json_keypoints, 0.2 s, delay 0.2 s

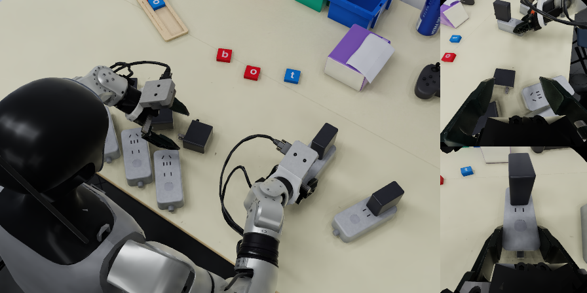R 382 -184 18, 81 -7 -58, -9 -100 0, 51. L 301 50 84, 30 -73 -62, -92 -39 1, 77. Camera -134 -335 966, 43 29 -85, 56 -83 0
{"right": {"points": [285.1, -176.1, 88.5, 385.2, -149.2, 18.5, 379.2, -219.4, 18.5]}, "left": {"points": [264.7, 137.7, 157.4, 256.4, 31.5, 83.9, 345.8, 69.3, 83.2]}}

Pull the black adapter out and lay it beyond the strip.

{"right": {"points": [235.6, -161.3, 86.9, 329.0, -121.0, 16.7, 335.9, -179.7, 17.1]}, "left": {"points": [221.2, 133.3, 146.3, 226.7, 16.5, 90.1, 313.9, 62.2, 89.8]}}
